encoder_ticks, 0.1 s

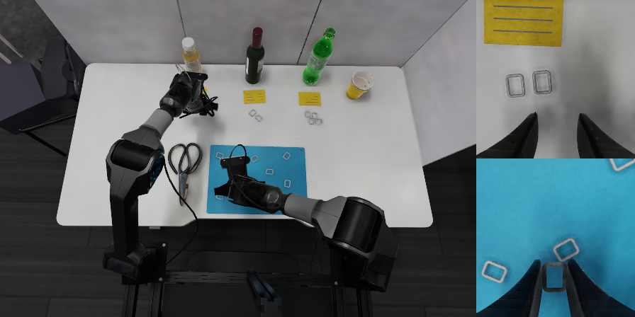R joints 65 118 -76 -19 47 67, 221 37 57, 26 3 -97, 15 -99 1, 18. L joints -18 129 -101 5 53 -13, 478 181 57, 21 -1 -98, -10 -99 -1, 30. Camera 40 47 912, 30 -1 -95, 2 -100 1
2790,3395,1184,1836,2586,2814,18,1841,3519,900,2102,2653,1897,30

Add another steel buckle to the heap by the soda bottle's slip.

2656,3355,1215,1856,2573,2684,5,1796,3447,1026,2096,2585,1931,32
